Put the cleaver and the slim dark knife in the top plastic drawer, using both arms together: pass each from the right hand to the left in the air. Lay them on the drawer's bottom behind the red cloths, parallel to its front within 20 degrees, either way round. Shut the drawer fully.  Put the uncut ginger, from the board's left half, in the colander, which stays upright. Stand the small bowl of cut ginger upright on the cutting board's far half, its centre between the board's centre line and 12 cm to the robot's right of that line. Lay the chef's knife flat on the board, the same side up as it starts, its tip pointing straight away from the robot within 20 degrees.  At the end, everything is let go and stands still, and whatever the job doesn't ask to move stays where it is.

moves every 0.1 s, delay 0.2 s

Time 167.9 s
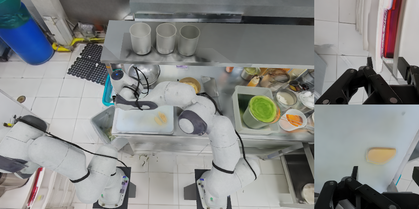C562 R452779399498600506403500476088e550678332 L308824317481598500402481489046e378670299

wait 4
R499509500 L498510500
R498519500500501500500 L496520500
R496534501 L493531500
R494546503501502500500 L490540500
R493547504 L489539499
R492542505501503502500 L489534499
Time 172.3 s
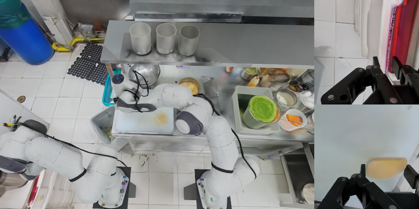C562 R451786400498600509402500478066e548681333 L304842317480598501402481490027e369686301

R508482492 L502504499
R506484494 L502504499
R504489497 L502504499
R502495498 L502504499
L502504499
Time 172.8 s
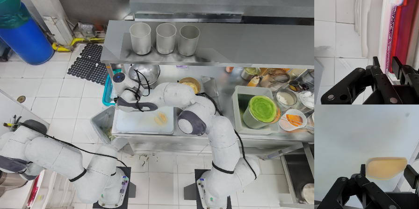C562 R454782398498600506402500479066e550678332 L304842317480598501402481490027e369686301

R498504501 L502504499
R497504502 L502504499
R497503504 L502504499
R496503504 L502504499
R496503504 L502504499
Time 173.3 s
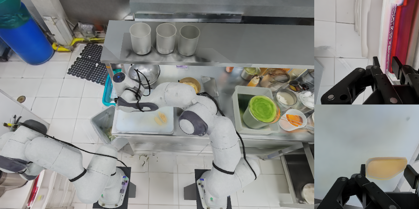C562 R455781397499600506402500478066e551676331 L304842317480598501402481490027e369686301

R496503503 L502504499
R496503503 L502504499
R496503503 L502504499
R496502504 L502504499
R496501503 L502504499
R497501502 L502504499
R506495505504500501490 L513503499
R514489509507501501490 L524503498499499497490
R533478517513502501490 L542503498499499495490
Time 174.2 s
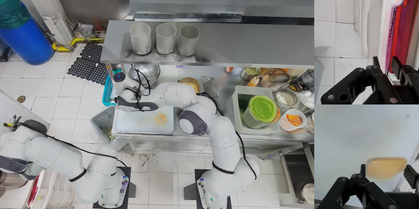C562 R454782398498600506402499478066e551676332 L304842317480598501402481490027e369685301

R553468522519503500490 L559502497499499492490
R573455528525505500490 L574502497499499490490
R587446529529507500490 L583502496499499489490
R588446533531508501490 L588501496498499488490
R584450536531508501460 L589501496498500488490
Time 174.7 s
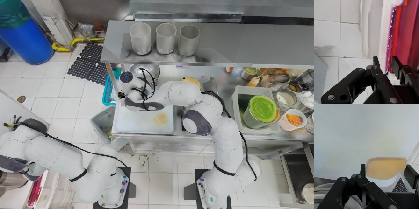C562 R461775410492597524402497480063e555670329 L312842317483599501402483490027e370683302

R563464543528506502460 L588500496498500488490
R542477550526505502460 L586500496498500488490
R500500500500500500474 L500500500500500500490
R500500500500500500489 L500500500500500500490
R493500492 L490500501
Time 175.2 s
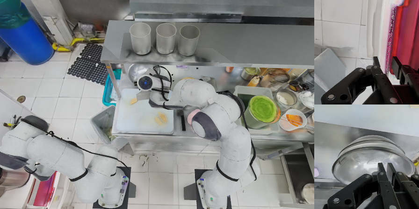C562 R484761430492582557401500487007e563657322 L334843316492600501401492489026e373678303

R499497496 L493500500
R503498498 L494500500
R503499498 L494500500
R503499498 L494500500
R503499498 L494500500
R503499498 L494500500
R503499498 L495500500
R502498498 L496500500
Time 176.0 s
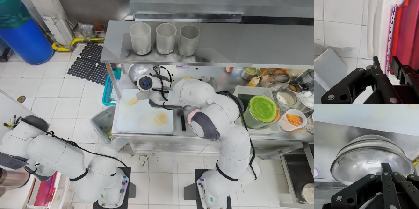C562 R483761430491582557401499486000e563657322 L333843316492600501401492489026e373678303

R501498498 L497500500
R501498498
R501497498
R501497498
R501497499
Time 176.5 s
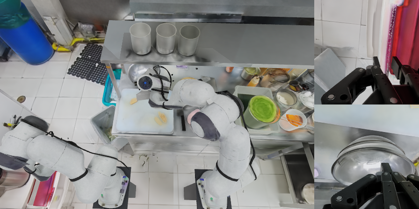C562 R483762430492582556401500486000e563657322 L332843316492600501401492490026e373678303

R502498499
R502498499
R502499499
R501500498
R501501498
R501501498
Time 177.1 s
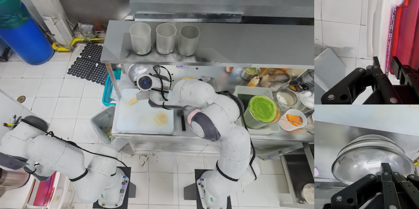C562 R483761430492582557401500486000e563657321 L332843316492600501401492490026e373678303

R501501498
R501501498
R500503494499505501514 L512500500500500499490
R498505490498509503510 L523500499500500497490
R494509481497519506531 L541499499499500495490
R490512473495528509520 L558499498499500493490
R486515467494535511540 L573499498499500490490
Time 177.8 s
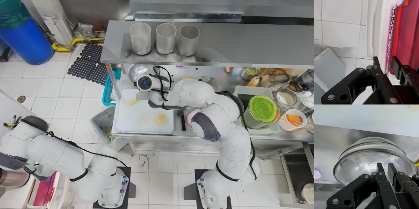C562 R483762428494583556400498491013e562657321 L332843316492600501401492490026e373678303

R484516465493540512530 L584498497498500488490
R482517469493542513533 L587498497498500487490
R479517475492543513520 L586498497498500487490
R474517484491543513514 L577497498498500489490
R469520491490543513500 L567497498498500490490
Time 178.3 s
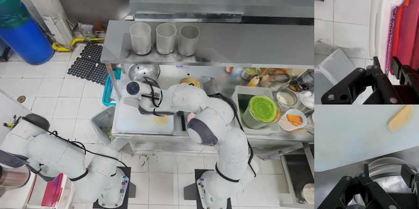C562 R479768413506589546408488536063e557657318 L348843315497600501401497489026e375676304

R466524497490540512500 L556497498498500491490
R464527501491537511500 L547497499499500492490
R468525505493529509500 L539496499499500493490
R472522507495522507500 L535496499499500494490
R479516510498514505500 L532496499499500494490
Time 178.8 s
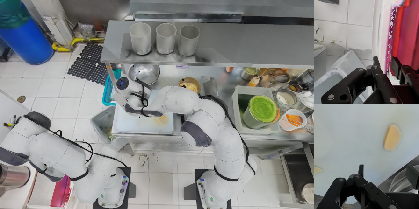C562 R471772404511596527438486577071e551661318 L361843315503600500401503490026e376675306

R485511511500509503500 L531496499499500494490
R489508511501506502500 L530496499499500494490
R490506510501505501500 L529496499499500495490
R491506510501504501500 L529496499499500495490
R491507510501504501500 L528496499499500495490
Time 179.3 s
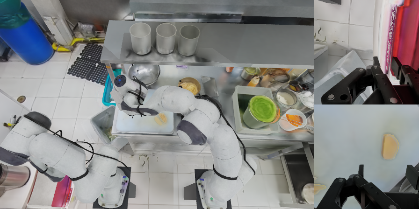C562 R468775404510597522449487585071e548666321 L363843315504600500401504490026e377675306

R491507509501503501500 L528496499499500495490
R493506507 L525496500499500495490
R495503505 L521496500499500496490
R498499503 L518496500499500496490
R501496502 L517496500499500496490
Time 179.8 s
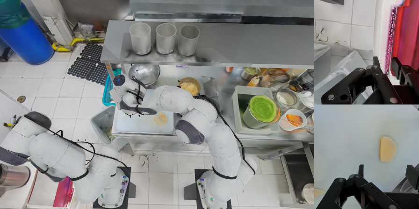C562 R466778406510597521452486587071e547668322 L365843315505600500401505489026e377674306

R502496501 L517496500499500496490
R503497500 L517496500499500496490
R503498499 L517496500499500496490
R503498499 L517496500499500496490
R503498499 L517496500499500496490
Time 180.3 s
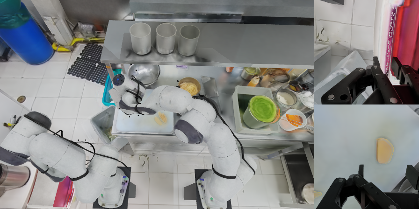C562 R465778406510597521453486587071e546670323 L365843315505600500401505489026e377674306

R504498499 L517496500499500496490
R504498499 L517496500499500496490
R504498500 L517496500499500496490
R504498499 L517496500499500496490
R501508503499498498500 L511496500499500496518
R499518507497496497500 L506496500499500496518
R495531512495494496500 L506496500499500496518
R490544518492492496500 L504496501499500497512
R487549520491494498500 L499485501
R485551520490496499500 L498476500
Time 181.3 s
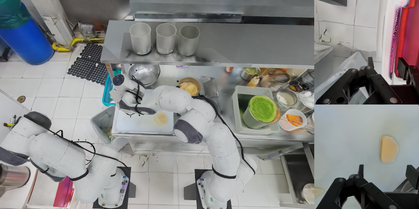C562 R467780406513597519450490586071e545672324 L367843315508600499401507490044e377674306

R486542516491498501500 L496458503500501500500
R486531512492499502500 L495441504
R487520508494499503500 L493421509500504503500
R488513505494499504500 L493407511500507505500
R489509502495500504500 L494406511500509506500
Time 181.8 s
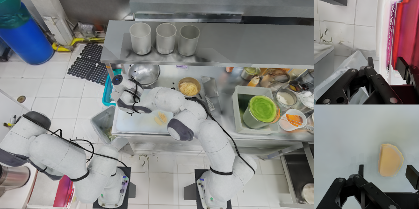C562 R466793411518597514446498584071e541684329 L366838317508600499401508491043e381669304

R490507501495500504500 L497410510500509506500
R491508500495500504500 L500427504500508505500
R491509500495500504500 L501444498499507504500
R491509499495499503500 L503465492499504502500
R492508501496499503500 L504480491
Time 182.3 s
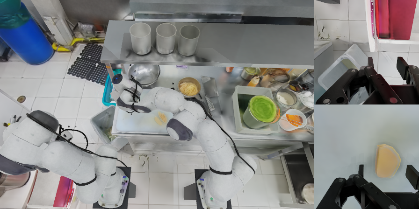C562 R465794412517598513446498584071e540687330 L361811325501600500400501500043e400648295

R494506502498500502460 L505488492
R496503502499500502460 L504491493
R498500501499500501460 L503491494
R500504499499500500460 L503491495
R501505498500500500460 L502491495
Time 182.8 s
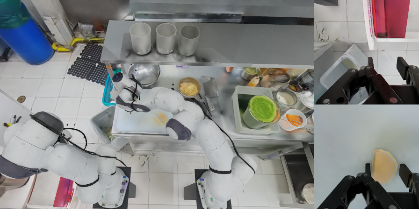C562 R463795412515598510446500584046e540689331 L361807324500600500400500503043e406644292

R501505498500500500460 L502491496
R501505498500500500460 L501493497
R501504498 L501495498
R501504498
R501504498
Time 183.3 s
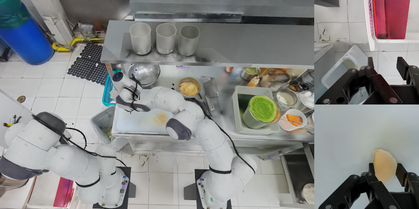C562 R463795412515598509446500584041e540690331 L362804323500600500400500503043e409643291

R501504498 L499503501
R501504498 L499503502
R501504498 L499503502
R503497497502500500490 L499503502
R505489495505500500490 L499503502
R509475491509500500490 L499503502
R512462488512500499490 L499503502
R516456486513501498490 L499503502
R520453487513501497490 L499503502
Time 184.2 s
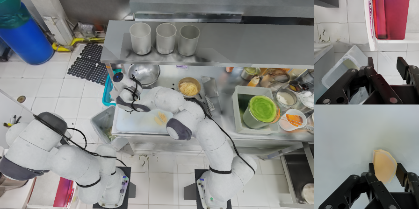C562 R462794412513599511445498584041e540688331 L362804322499600499400500503043e410642291

R520460491511501497490 L498503502
R520470495509501497490 L498502502
R518478499508501497490 L497501502
R515483501507501497490 L498501501
R513485502507501497490
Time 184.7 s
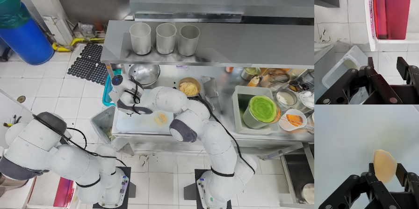C562 R463786408513598517445492583041e542678326 L363804322500600499400500503043e409643291

R511484502507501498490
R510485500505501498490
R509487496503501498490
R507492495
R505498496
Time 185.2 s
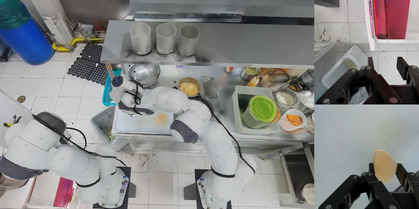C562 R465783409514596522446489583041e543675325 L362805323500600500400500503043e409643291

R503503498
R500505500
R499504502
R497503503
R496502503
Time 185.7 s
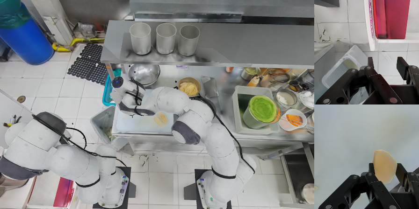C562 R468781408516596523446489583041e544672323 L362805323500600500400500503043e409643291

R496502503
R496502503
R496502503
R496502503
R497502502
R497502502
R498502501
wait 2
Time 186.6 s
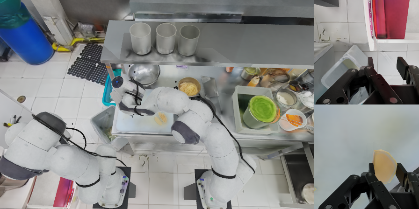C562 R467782408515596523446489583041e543673323 L362805323500600500400500503043e409643291

hold
R500499498
R500499498
R501499498
R501499498
R501499498
R501499499
R506494501501495499490
R510490503503490497490
R520479506507480495490
R528470508509473493490
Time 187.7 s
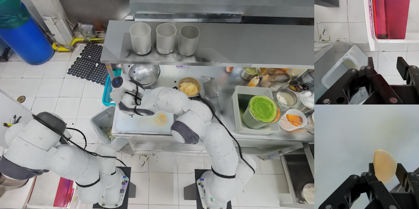C562 R467782409516596524444489582041e544672323 L362805323500600500400500503043e409643291

R539460508512466491490
R548454507513462490490
R551453509514459489490
R552455511514458488490
R544464523514461488490
